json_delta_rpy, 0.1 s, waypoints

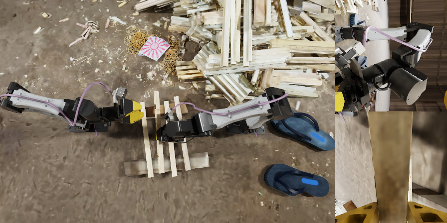R -78 25 154, -7 67 -74, 6 -73 -68, 23. L -5 101 301, 13 -99 -2, 0 -2 100, 92. Camera -221 -3 1031, 28 0 -96, 1 -100 0

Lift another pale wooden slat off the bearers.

{"right": {"position": {"x": -5.1, "y": 9.9, "z": 45.0}, "rotation": {"roll": 17.6, "pitch": 1.2, "yaw": 1.7}, "grip": 0.12}, "left": {"position": {"x": -0.6, "y": -0.1, "z": 0.2}, "rotation": {"roll": 0.2, "pitch": 0.0, "yaw": 0.2}}}
